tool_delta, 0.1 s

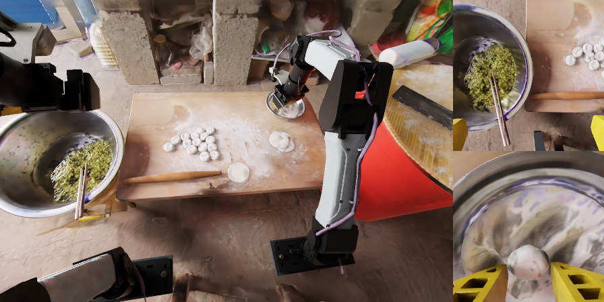R 253 561 537, -2 100 9, 88 -3 47, 32. L -268 287 249, -5 90 44, 99 -1 14, 94. Camera 601, 6 86 50, 100 -7 0

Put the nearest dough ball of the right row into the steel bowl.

R500500500500500500507 L500500500500500500501
